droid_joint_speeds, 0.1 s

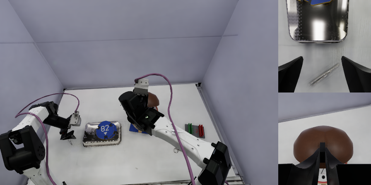R joints 47 95 90 -22 57 24, 399 -72 315, 94 -20 -27, -21 -98 0, 10. L joints 17 111 85 -74 37 109, 339 329 92, 2 -62 -78, -100 -3 0, 80. Camera -46 -53 878, 65 -1 -76, -4 -100 -2

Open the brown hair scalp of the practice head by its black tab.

[-0.31, 0.33, 0.51, 0.11, -0.26, -0.28, 0.94, 0.00, 0.00, 0.00, 0.00, 0.00, 0.00, 0.08]
